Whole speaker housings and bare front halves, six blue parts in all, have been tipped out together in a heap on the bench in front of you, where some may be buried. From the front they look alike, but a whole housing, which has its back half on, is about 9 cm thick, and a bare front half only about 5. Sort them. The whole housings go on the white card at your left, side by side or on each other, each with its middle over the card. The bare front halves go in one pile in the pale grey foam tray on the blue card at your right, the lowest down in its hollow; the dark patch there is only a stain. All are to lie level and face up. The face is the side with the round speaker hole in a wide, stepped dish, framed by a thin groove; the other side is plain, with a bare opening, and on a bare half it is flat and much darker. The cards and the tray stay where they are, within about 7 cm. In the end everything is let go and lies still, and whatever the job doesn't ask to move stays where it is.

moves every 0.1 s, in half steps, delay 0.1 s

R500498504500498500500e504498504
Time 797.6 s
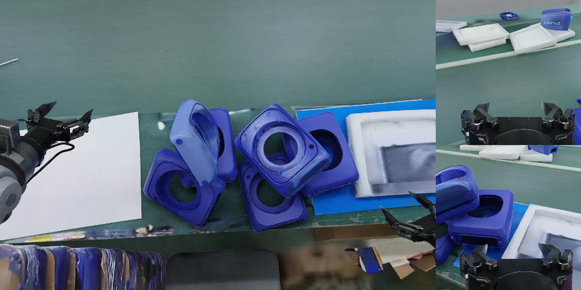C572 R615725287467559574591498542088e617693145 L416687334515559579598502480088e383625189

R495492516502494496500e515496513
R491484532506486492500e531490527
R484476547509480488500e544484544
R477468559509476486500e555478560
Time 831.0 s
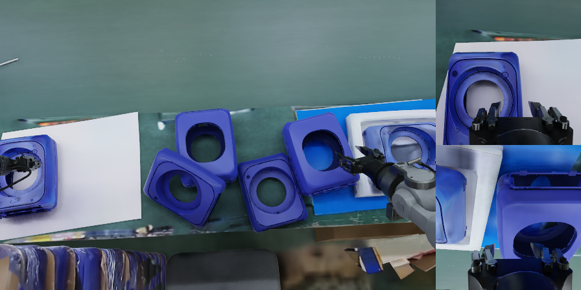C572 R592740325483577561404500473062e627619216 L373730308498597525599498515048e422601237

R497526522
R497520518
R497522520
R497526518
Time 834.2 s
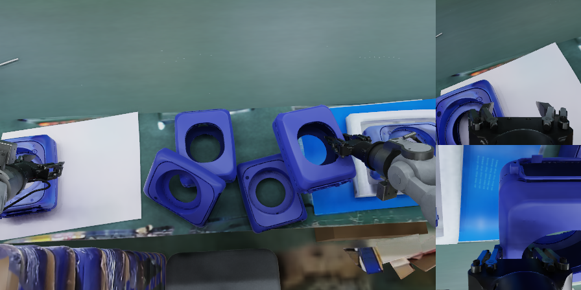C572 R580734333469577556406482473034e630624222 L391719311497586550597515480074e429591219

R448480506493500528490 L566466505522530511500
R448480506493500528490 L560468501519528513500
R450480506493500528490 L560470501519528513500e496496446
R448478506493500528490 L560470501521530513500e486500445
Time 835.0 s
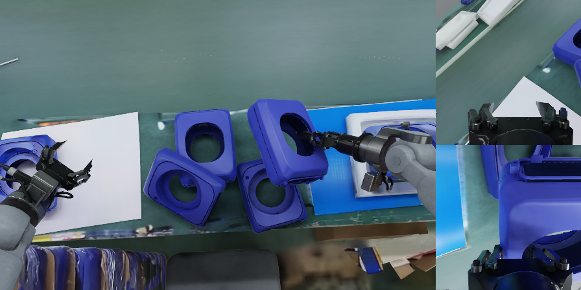C572 R557727333439565546421443478034e633632227 L415706313511567573575543450074e429589200

R448480504491500528490 L558470501519528513500e486506465
R448480504493500528490e505524520 L562466505522530511500
R446482504493500530490e505526522 L560466505522530511500
R448482504491500530490 L558468503521530513500
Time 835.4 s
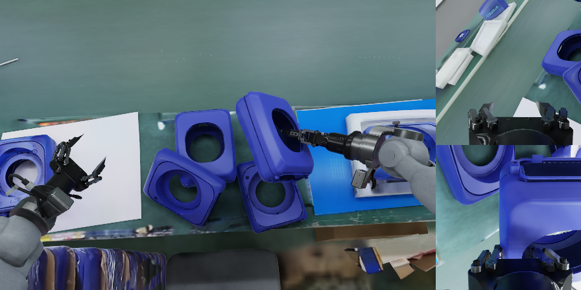C572 R545724333427554541435426482034e634636232 L427699314521557579558558443074e427590194

R448480504491500528490 L558468503521530513500e469514473
R448480504493500528490 L560468503522528511500e455520468
R446480504493500528490 L560464505522528511500
R448482504491500528490 L562464505521530513500
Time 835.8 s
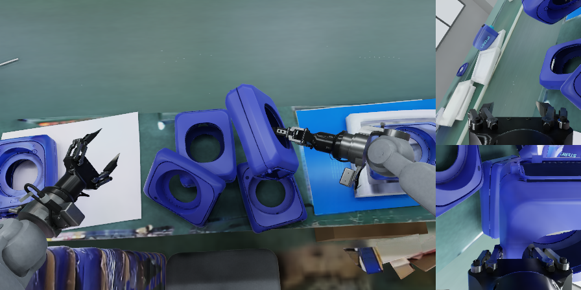C572 R534720332417541538452413487034e633640238 L438693315533547582539572442074e421593191

R446480504493500528490 L560464505521530513500e451526482
R448482504493500528490 L560466505522530511500e439534479
R446482502491500528490 L560458507524530511500
R446482504491500528490 L558460507523530513500
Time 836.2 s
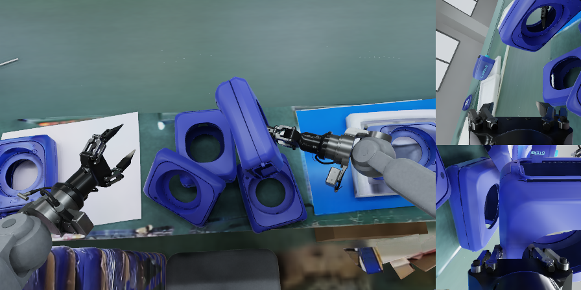C572 R523717332410525535471405494034e630643246 L451687315547539579519583447074e412597188

R446480502491500530490 L558462507523530513500e454530500
R448482502491500528490e484532541 L558466507522530511500e446536504
R448484502493500528490 L558462507522530511500
R446480504493500530490 L558462507521530513500
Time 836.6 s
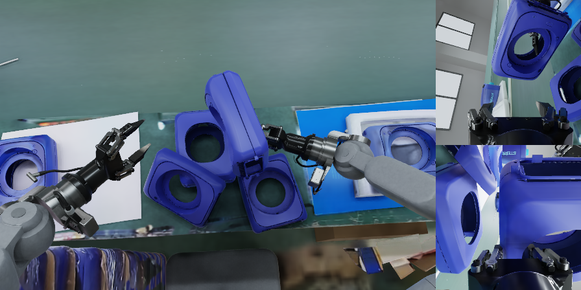C572 R511713332406509534491400501034e626648255 L463680316561532572500591459074e404602189

R446482502491498528490 L558464507521530513500
R470488503495498516490 L536476506514518507500e466526510
R476490505497500514490 L530480503512514505500e464530508
R472486507495502518490 L534478501514518507500
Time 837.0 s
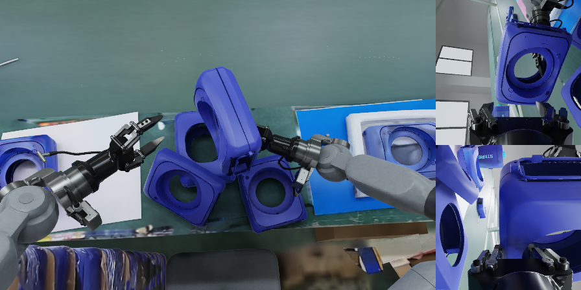C572 R503711332406496533507400506034e622653262 L472675317570529565487595471074e399606193

R466488501495500516490 L534476503514518507500
R480488501498500510490 L522482505510510504500
R486490503500500508490 L518486503508508502500
R486488505500500510490 L518488501506510504500e480520509
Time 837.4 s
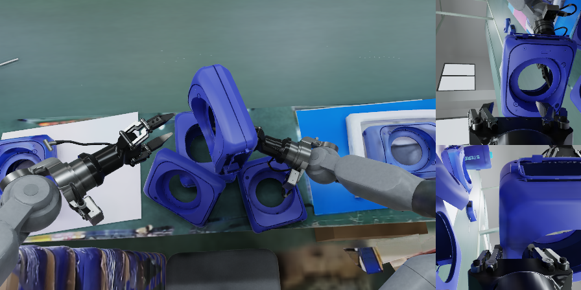C572 R498710332406488533515402509034e619656266 L477672317575527560481596480074e396609196

R484490503498500508490 L518490501506508504500e478522509
R488490503500500506490 L516488503506506502500
R490490504500500506490 L512492501504506502500
R492492504500500506490 L510492500504506502500
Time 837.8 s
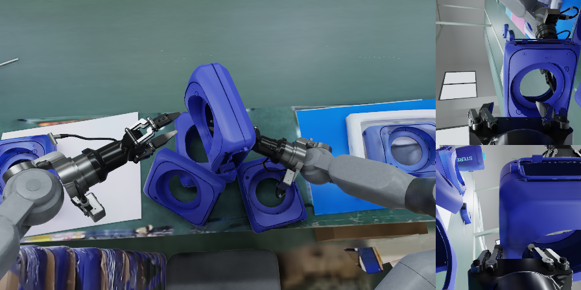C572 R495709332407484533520403510034e617658269 L480670317578527557478596484074e393612197

R492492504500500506490 L510492500506506502500
R492492504500500506490 L512492501506506502500e486516505
R492492504 L510492500e484518505
R496492504 L506494500
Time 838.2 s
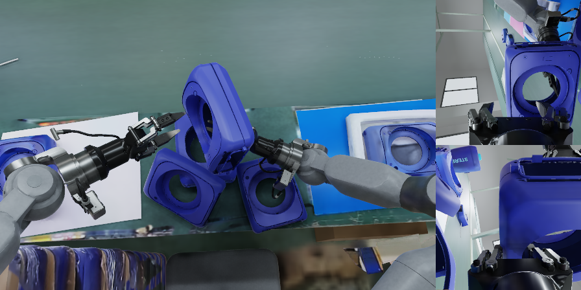C572 R493709332408482533523403511034e616659270 L482669317579527554476596488074e392613199

R500492504e504506498 L502496500
R502492504e504506496
R502494504
R502496504
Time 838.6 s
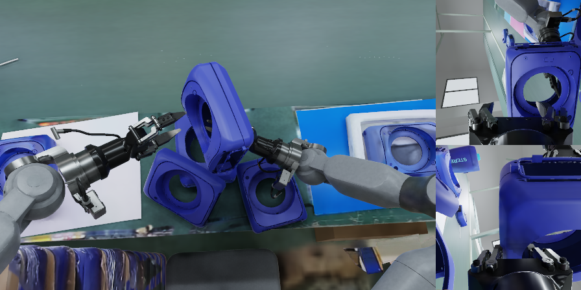C572 R493708332408481533524404511034e616660270 L482669317580527554476596488074e391614199

R502496504
R500496502
R498496500
hold
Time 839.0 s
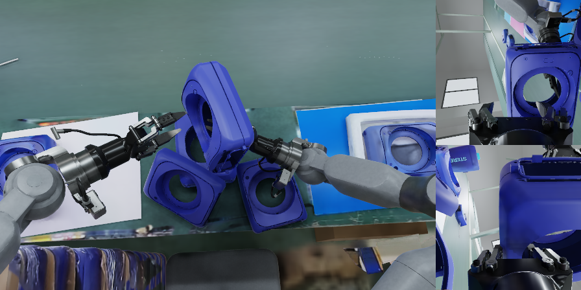C572 R493708332408481534524404511034e616660270 L482669317580527554476596488074e391614199

hold
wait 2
L523510517500500498500
L547520534
L553526530496502498500
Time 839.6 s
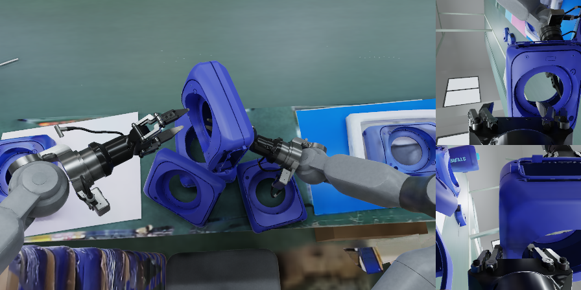C572 R493708332408481533524404511034e616660270 L485669320579526555476597489074e391613203

L553524530
L553522534
L551520530
L531512515
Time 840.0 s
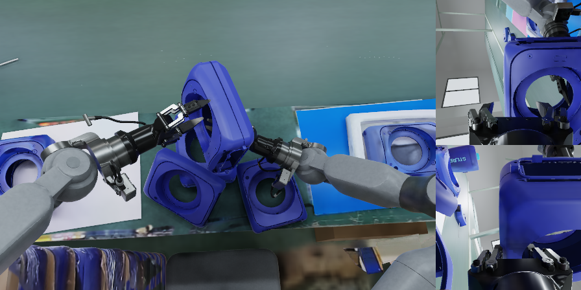C572 R493707332408481533524404511034e616660270 L495673327580526554477597488074e396610216

L525510513
L525508517
L527510515
L521508513
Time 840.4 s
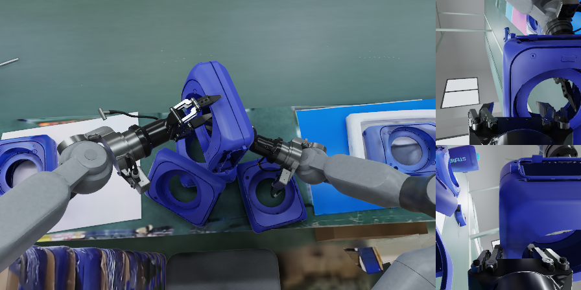C572 R493707332408481533524404511034e616660270 L501675330580526554477597488074e400609223

L518506509
L514506509
L514506509
L512506509
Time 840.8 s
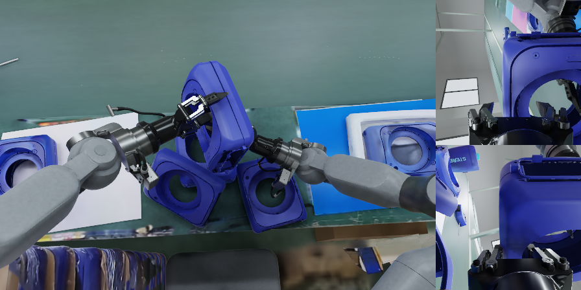C572 R493708332408481533524404511034e616660270 L504676332580526554477597488074e402608227

L514504507
L510502504
L506502502500502500460
L502502502500500500460
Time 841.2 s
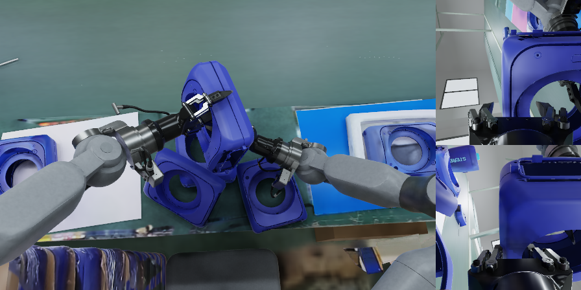C572 R493708332408481533524404511034e616660270 L506677334580526554477597488068e404608229

L502502500500500500460
L502500498500500500460
L502500496500502498468
L502500498500502498468
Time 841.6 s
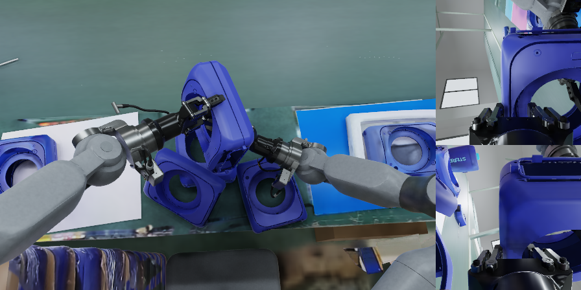C572 R493707332408481533524404511034e616660270 L506677334580526554477596488034e404608229

L502500498500500500468
hold
hold
hold
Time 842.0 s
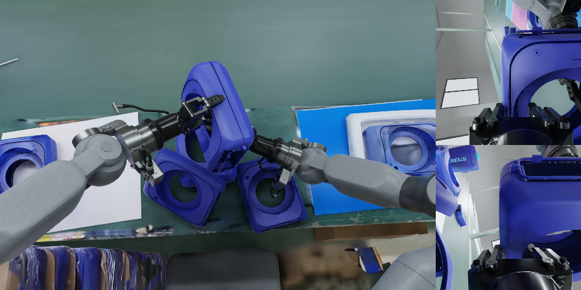C572 R493708332408481533524404511034e616660270 L506677334580526554477597488034e404608230

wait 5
R502500500500500502526
R502500500500500502526
R500500500500500500522
R500506500498500498507 L498496504
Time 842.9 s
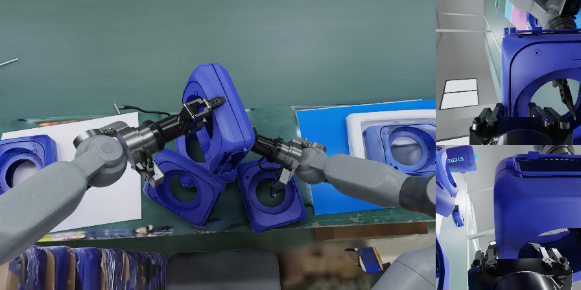C572 R493706332408480533525404511055e616660270 L506678333580526553477596487034e404608230

R502506500 L498496504
R502504500 L498496504
L498498502
L500498502
R522506491 L479504511496494506490
R543510484 L457512520489486512490
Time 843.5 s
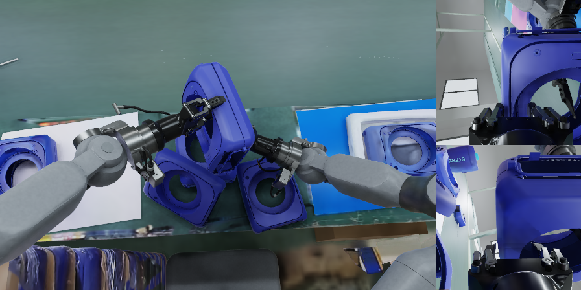C572 R493707332408480533524404511058e617660269 L506678334580527554476596487034e405608229

R559512481 L443514528487480515490
R561510479 L437514527485478517490
R567510479 L433516529485478519490
R565512477 L435514531487478519490
